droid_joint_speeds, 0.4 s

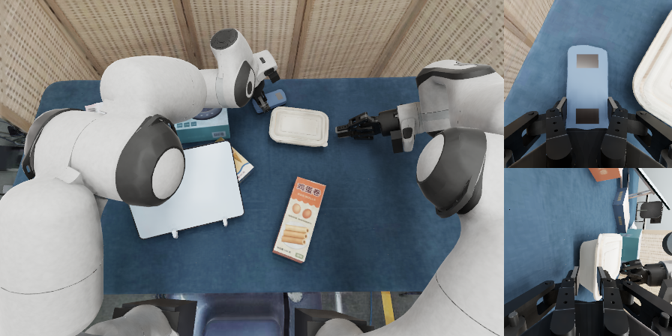R joints -16 47 -6 -96 60 97 79, 595 -275 55, 0 88 -47, 0 47 88, 24. L joints -8 51 -12 -87 -10 150 11, 712 -20 26, 15 -30 -94, -89 -46 0, 48. Camera 137 -19 826, 38 2 -92, 6 -100 0

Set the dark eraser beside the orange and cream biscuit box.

[0.00, 0.00, 0.00, 0.00, 0.00, 0.00, 0.00, 0.71, 0.01, -0.18, 0.00, -0.06, 0.00, -0.11, -0.04, 0.91]
